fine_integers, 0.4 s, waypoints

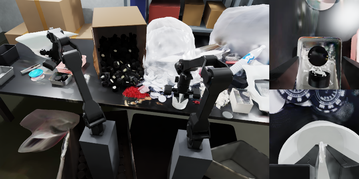R 242 -169 27, 4 0 -100, -4 -100 0, 7. L 337 599 114, 2 43 -90, 100 -3 1, 53. Camera -485 -30 714, 75 12 -65, 16 -99 0
24208,-16858,2678,31378,-670,614,732,33663,59926,11381,-20103,-19580,-4594,5327

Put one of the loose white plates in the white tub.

24208,-16858,4178,31402,-609,533,3605,33655,59952,11484,-20126,-19574,-4636,5484
